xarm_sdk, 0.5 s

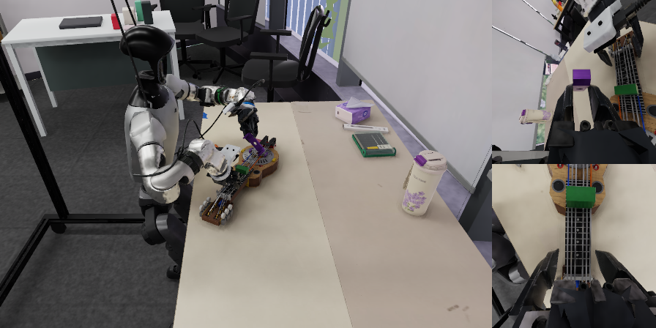R 218 -109 69, 23 45 -86, 89 -45 0, 57. L 289 -28 186, 13 -93 -36, -62 20 -76, 22. Camera 257 -963 768, 1 81 -59, 100 -2 0
right.set_servo_cartesian([218.1, -108.7, 69.5, -179.9, -30.5, 63.0])
right.set_gripper_position(601)
left.set_servo_cartesian([289.1, -28.3, 186.5, -115.2, -33.2, -157.5])
left.set_gripper_position(227)

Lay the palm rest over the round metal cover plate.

right.set_servo_cartesian([218.1, -108.8, 69.5, -179.9, -30.5, 62.9])
right.set_gripper_position(607)
left.set_servo_cartesian([288.9, -18.0, 162.5, -123.5, -10.7, -158.6])
left.set_gripper_position(62)
